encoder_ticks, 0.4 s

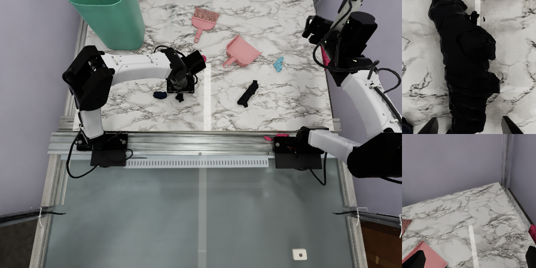R joints 2 62 45 -4 3 14, 374 -401 252, 93 -2 -36, -11 -97 -22, 94. L joints -58 116 81 -50 -8 -57, 234 84 29, 18 0 -98, 0 -100 0, 61. Camera -150 2 812, 23 0 -97, 1 -100 1
2073,2758,2561,1997,2082,2212,94,1392,3366,2968,1482,1959,1401,61

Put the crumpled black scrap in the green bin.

2073,2758,2561,1997,2082,2212,94,1404,3381,2954,1523,1951,1393,55
